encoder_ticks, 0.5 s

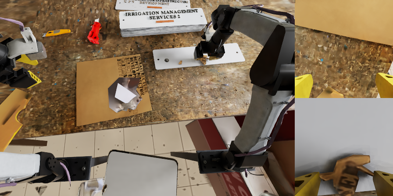R joints -1 134 109 -60 0 1, 473 -318 25, 9 0 -100, -3 -100 0, 61. L joints 14 96 92 -84 14 82, 304 347 193, 8 -23 -97, -93 -37 1, 74. Camera 52 3 564, 37 -4 -93, -5 -100 2
2040,3577,3291,1370,2050,2057,61,2210,3145,3095,1089,2206,2982,74

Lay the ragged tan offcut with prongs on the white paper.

2183,3476,3220,1332,2042,1948,58,2210,3145,3095,1089,2206,2982,74
